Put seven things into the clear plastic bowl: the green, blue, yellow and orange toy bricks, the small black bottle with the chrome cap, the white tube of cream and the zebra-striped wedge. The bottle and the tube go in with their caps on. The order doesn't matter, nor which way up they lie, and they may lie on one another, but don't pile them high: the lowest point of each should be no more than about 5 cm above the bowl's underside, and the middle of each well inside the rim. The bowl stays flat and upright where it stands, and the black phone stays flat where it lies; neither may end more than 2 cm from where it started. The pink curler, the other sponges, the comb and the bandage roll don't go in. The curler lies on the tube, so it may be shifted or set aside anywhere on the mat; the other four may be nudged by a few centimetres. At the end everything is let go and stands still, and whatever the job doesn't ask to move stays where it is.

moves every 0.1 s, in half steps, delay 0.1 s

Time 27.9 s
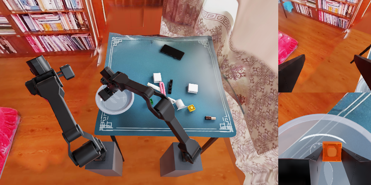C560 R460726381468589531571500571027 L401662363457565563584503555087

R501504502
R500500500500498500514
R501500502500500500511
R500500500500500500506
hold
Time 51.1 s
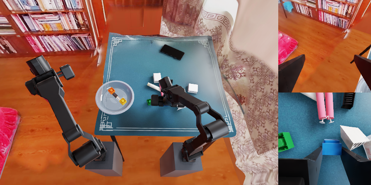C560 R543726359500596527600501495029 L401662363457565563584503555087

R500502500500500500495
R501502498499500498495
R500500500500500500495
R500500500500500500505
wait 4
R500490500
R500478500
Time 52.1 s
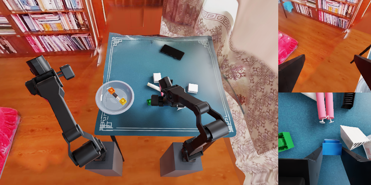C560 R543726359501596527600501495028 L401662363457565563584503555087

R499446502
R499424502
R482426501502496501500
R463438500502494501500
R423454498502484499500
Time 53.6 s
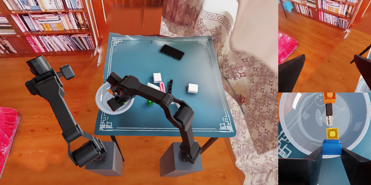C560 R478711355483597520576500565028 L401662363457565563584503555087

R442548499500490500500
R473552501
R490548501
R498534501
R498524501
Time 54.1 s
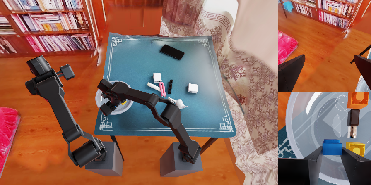C560 R468723354482597518571500571028 L401662363457565563584503555087

R498510501
hold
R499498502502500501514
R498498501502500501512
R500498500501500502507
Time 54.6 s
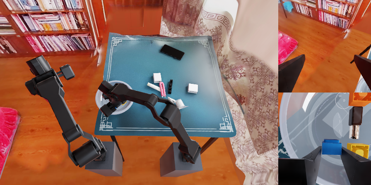C560 R469726355482597519571500571044 L401662363457565563584503555087

hold
hold
hold
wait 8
R500490500
R500482500
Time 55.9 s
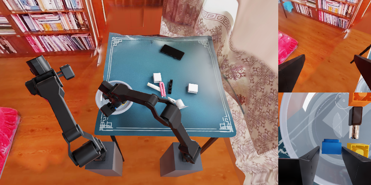C560 R469725355481596519571500570039 L401662363457565563584503555087

R504466501
R509456502
R542466503499506498507
R566476507500512500507
R598488509500526500500
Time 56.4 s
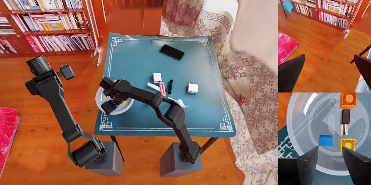C560 R473717355482596519573500569045 L401662363457565563584503555087

R615490513500536500500
R626494514498546501500
R626498514500548500500
R617502512500540500500
R608504511500534500500
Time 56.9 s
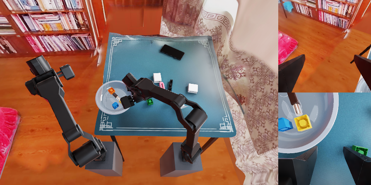C560 R502715358489596524591500540047 L401662363457565563584503555087

R585508509500520500500
R568512507500512500500
R542510503
R526512504
R509506502
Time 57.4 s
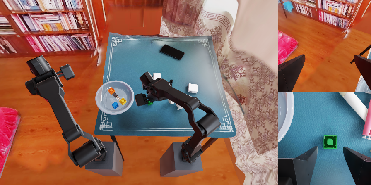C560 R520717360493596526596500527047 L401662363457565563584503555087

hold
hold
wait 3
R499514504
R498524509
R497540511
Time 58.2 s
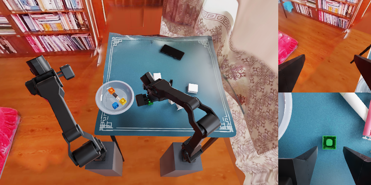C560 R520718361493596526596500527047 L401662363457565563584503555087

R495552514
R497544511
R500530506
R499516502500498500495
R500508500500500500495
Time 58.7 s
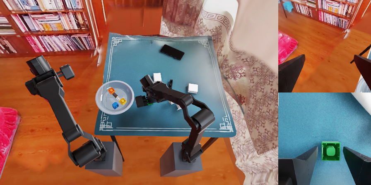C560 R520727363493596526596500527045 L401662363457565563584503555087

R500500500500500500490
R500500500500500500490
R500502500498500501490
R500500500500500500490
R500500500500500500495
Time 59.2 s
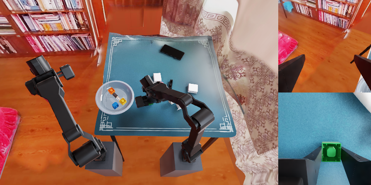C560 R519728363492596526596501527029 L401662363457565563584503555087

R500500500500500500490
R501502498499500498495
R499500498500500500495
R500500500500500500495
R501502502500500500505
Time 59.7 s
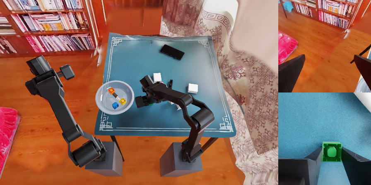C560 R519728363492596526596500528028 L401662363457565563584503555087

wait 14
R500488500
R502476499
R490454501
R480438503500498500500
R440438508503490503500
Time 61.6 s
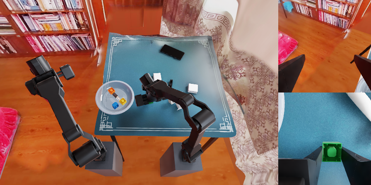C560 R518722363492596526596500528028 L401662363457565563584503555087

R406446512505484505500
R379462513509476504500
R371472513509470504500
R370484516512466505500
R366488517512462507500
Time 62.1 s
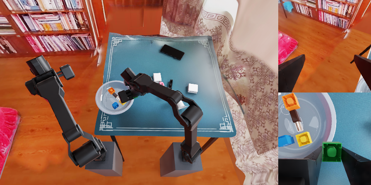C560 R492713367484594529589501545028 L401662363457565563584503555087

R367498514512464505500
R367502514510466506500
R382508515507476504500
R394514514505482503500
R425526507503490503500
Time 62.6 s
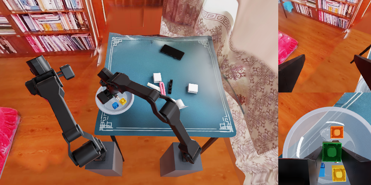C560 R460715371472591530573501568029 L401662363457565563584503555087

R453536504502494501500
R482546501
R494544500
R500532500
R500524500
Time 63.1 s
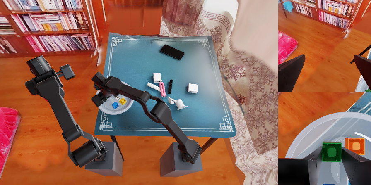C560 R452725371470591529571501571029 L401662363457565563584503555087

R498510501
R500504500
R500500500500500500514
R500498500500500500512
R500498500500500500507
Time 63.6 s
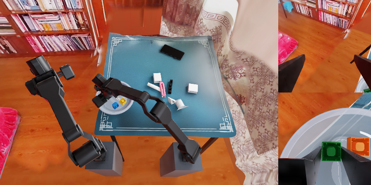C560 R452727371470591529571501571039 L401662363457565563584503555087

hold
hold
hold
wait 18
R502492499
R500480500
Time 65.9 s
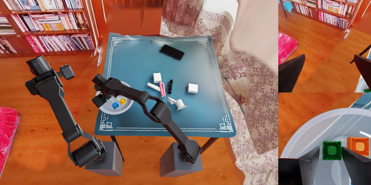C560 R452727371470591529571501571039 L401662363457565563584503555087

R502462499
R509452502
R536462509
R562478517499498498500
R595490524498492494500
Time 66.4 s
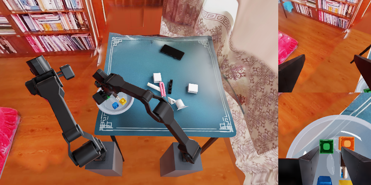C560 R457718373470591530571500571039 L401662363457565563584503555087

R612490526498488492500
R624492529496484491500
R626494529495480489500
R626500529495478489500
R626502529495478489500
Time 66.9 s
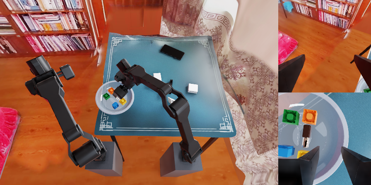C560 R486715380473594522561499579039 L401662363457565563584503555087

R625504527495480489500
R627504528495480489500
R617506527496484491500
R609508527498488492500
R586510521499492496500
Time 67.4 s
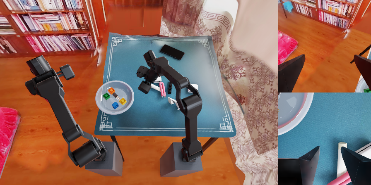C560 R519716388477596513547499588039 L401662363457565563584503555087

R571514516
R542512510
R524514504
R509508502
R502504499
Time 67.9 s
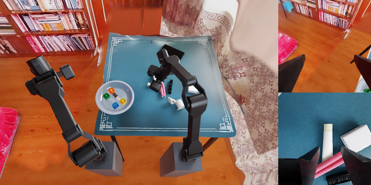C560 R529718390477596513545499589039 L401662363457565563584503555087

hold
hold
R494512502
R490526503
R487542506
R487552506
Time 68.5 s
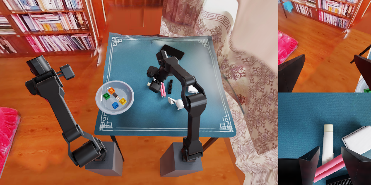C560 R528722391477596513545499590039 L401662363457565563584503555087

R491542504
R492532502
R496514501499502498495
R500506500499500498495
R502502499499500498490
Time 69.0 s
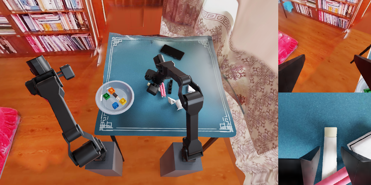C560 R526729391477597512545499589031 L401662363457565563584503555087

R500500500500500500490
R500500500500500500495
R500500500500500500490
R500500500500500500490
R500500500500500500490
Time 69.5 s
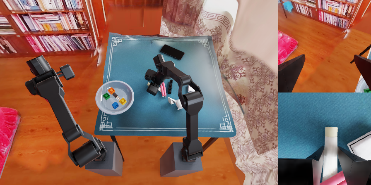C560 R526729391478597512545499589021 L401662363457565563584503555087

R501500502500500500490
R499504498498500501495
R498500499500500500495
R500500500500500500495
R502502499500500500505
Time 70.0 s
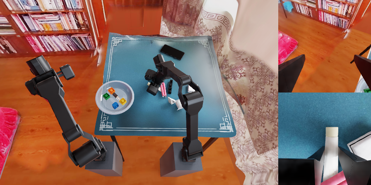C560 R526729391478597512545499589021 L401662363457565563584503555087

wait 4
R495498503
R487496506
R480496510
R476494512
R476492512
R476494512
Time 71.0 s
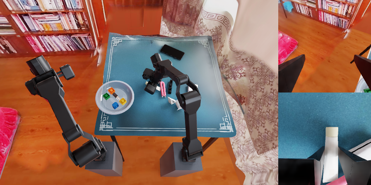C560 R522729393477597512544499590021 L401662363457565563584503555087

R480494511
R486496510
R491496504
hold
hold
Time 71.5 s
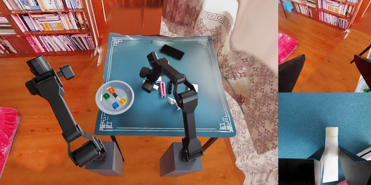C560 R519728395478597512544499590021 L401662363457565563584503555087

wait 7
R502490501
R500480500
R494458500
R484444496499502502500
R450444484499508502500
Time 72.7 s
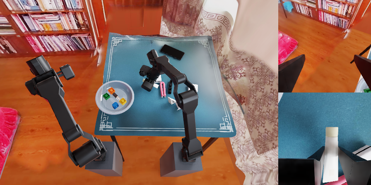C560 R518723395478597512545499589021 L401662363457565563584503555087

R421450473501514502500
R393468464501520504500
R384480460500526506500
R382494461500528506500
R380502461501528504500
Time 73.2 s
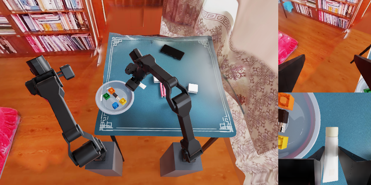C560 R495713388478596516559500581021 L401662363457565563584503555087

R396514466501522504500
R409520470501516502500
R442534482499510502500
R464546489
R486550495
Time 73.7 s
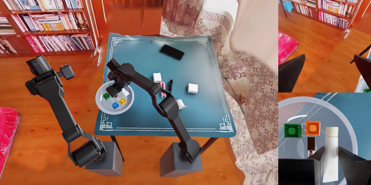C560 R474719381479596521571500571021 L401662363457565563584503555087

R497548497
R500534500
R500524500
R499512498
R502506499
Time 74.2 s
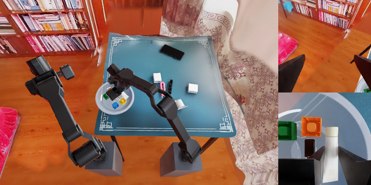C560 R473727380479596521571500571021 L401662363457565563584503555087

R502506499499500498514
R502504499499500498512
R501504498499500498507
hold
hold
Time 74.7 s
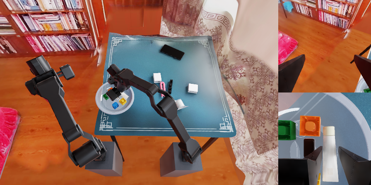C560 R473728380480596521571499571030 L401662363457565563584503555087

hold
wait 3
R500490500
R500480500
R502456499
R504442499
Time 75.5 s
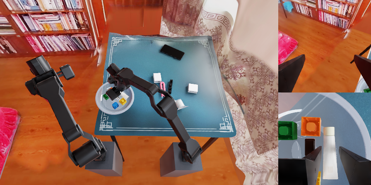C560 R473725380480596521571499571032 L401662363457565563584503555087

R534446495500492500534
R559458488500484500534
R597470483501468498520
R616476478501454498500
R628482476501436496500
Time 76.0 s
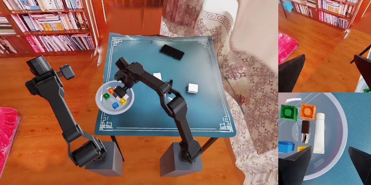C560 R487714378478596517560499580066 L401662363457565563584503555087

R632488475502426493500
R630492474502420493500
R630494474502418493500
R630498474500422494500
R632500473500426494500
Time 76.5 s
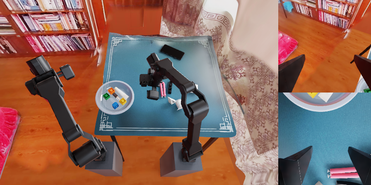C560 R520710372474597500498499600065 L401662363457565563584503555087

R624502475501440496500
R616506478501452496500
R593508484501470498500
R575512486501482498500
R545512490502494499500
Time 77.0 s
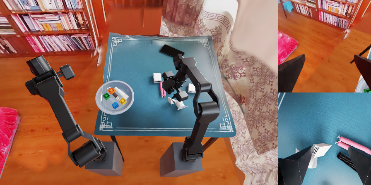C560 R548711367478597489457500590065 L401662363457565563584503555087

R526510495
R510506497
hold
hold
hold
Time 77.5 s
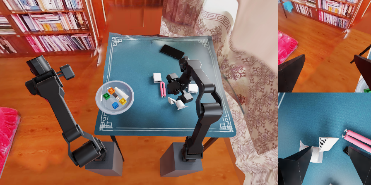C560 R553713365478597489456500590065 L401662363457565563584503555087

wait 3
R499508502
R495518503
R492536500
R489554497498502501500
R488552495
R488546495
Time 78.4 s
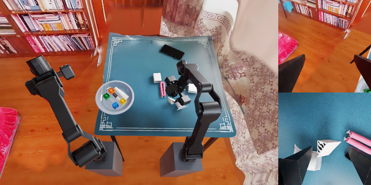C560 R551722365478597490456500590065 L401662363457565563584503555087

R491530498
R495522497
R498510499501502502495
R500504500500502500495
R498502501500500500492
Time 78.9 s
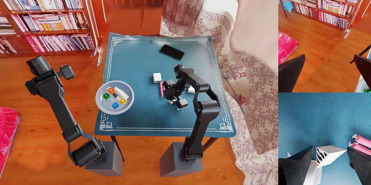C560 R550727364477597490457499590058 L401662363457565563584503555087

R498500501500500500492
R500500500500500500495
R500502500500500500492
R500502500500500500492
R500500500500500500492
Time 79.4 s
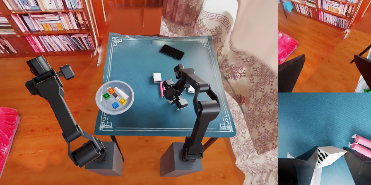C560 R550727364477597490457499590043 L401662363457565563584503555087

R502500499500500500492
R500500500500500500492
R500500500500500500492
R500500500500500500495
R501500502500500500495
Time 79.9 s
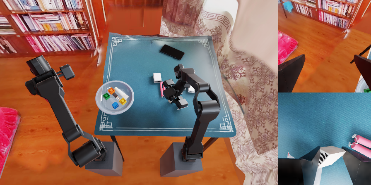C560 R550727364477597490457499590037 L401662363457565563584503555087

R500490500500500500506
R498478501
R499454502
R500436500
R479438499500502500500
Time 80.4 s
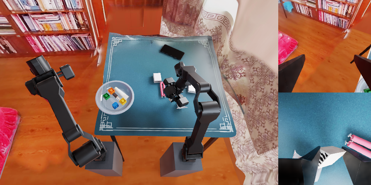C560 R550719365477597490457499590037 L401662363457565563584503555087

R456452499500506500500
R419464499501516502500
R394470499501528504500
R375478498500540508500
R369482499498548509500
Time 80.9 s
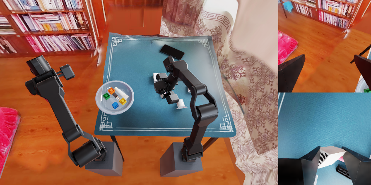C560 R533711365476597493470499595037 L401662363457565563584503555087

R369488499498558509500
R368490502499562511500
R368496502499566511500
R369496504501568510500
R369500499501564510500
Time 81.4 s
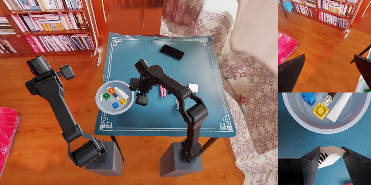C560 R500709365470595508522499598037 L401662363457565563584503555087

R370502501499562511500
R370506501498554509500
R372510501500548506500
R386516501499534504500
R401520499499524504500
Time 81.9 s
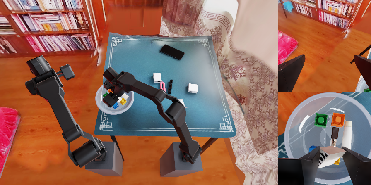C560 R467712365473594523564500576037 L401662363457565563584503555087

R432528501501514502500
R457536501502506499500
R482544501
R494544502
R500534500
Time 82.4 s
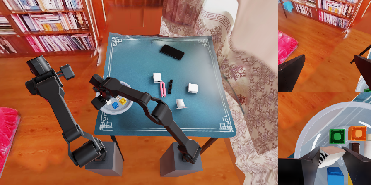C560 R455722364475593526570499571037 L401662363457565563584503555087

R500526500
R500510500
hold
R502502499500500500520
R500502500498500501520
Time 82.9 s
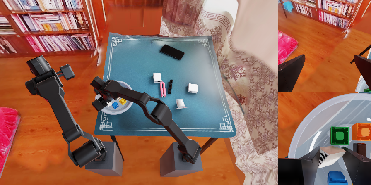C560 R455726364475593526570499571041 L401662363457565563584503555087

R499500498500500500511
hold
hold
hold
hold
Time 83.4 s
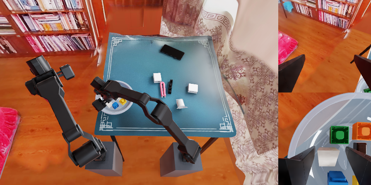C560 R455726364475593526571499571055 L401662363457565563584503555087

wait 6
R499490502
R500482500
R500450500
R500428500
R503408497504500507500
R506396498509502512500
